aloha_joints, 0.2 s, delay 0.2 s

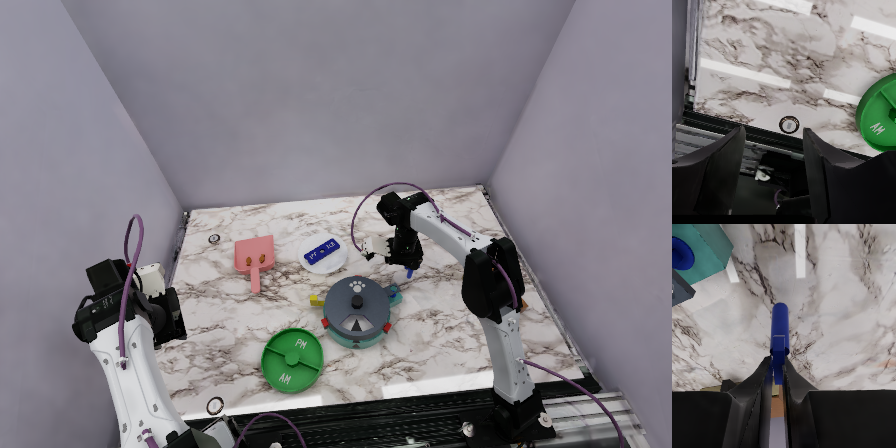R joints 22 128 113 -75 1 -66, 404 -176 83, 0 -1 -100, 100 -4 0, 8. L joints 30 67 71 -68 7 12, 204 414 206, 40 12 -91, 28 -96 0, 47. Camera -100 73 882, 65 -4 -76, -9 -100 -2
[0.526, 1.175, 1.234, -1.193, 0.116, 0.216, 0.45, 0.378, 2.231, 1.981, -1.309, 0.021, -1.145, 0.07]

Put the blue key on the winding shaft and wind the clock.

[0.526, 1.175, 1.234, -1.193, 0.116, 0.216, 0.46, 0.514, 2.120, 2.144, -1.580, 0.025, -1.322, 0.00]
